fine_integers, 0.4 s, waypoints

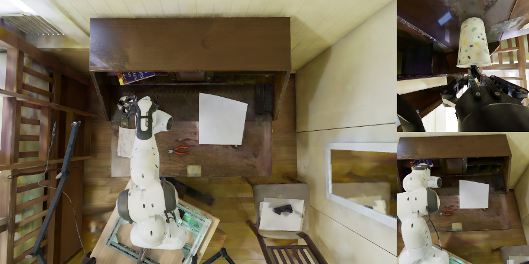R 464 507 130, -5 91 -41, -100 -5 2, 17. Camera 470 34 1458, 3 2 -100, 45 -89 0
46355,50738,13007,-15544,14972,10174,1716

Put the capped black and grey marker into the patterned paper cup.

46702,50801,12998,-15634,14763,10140,3770
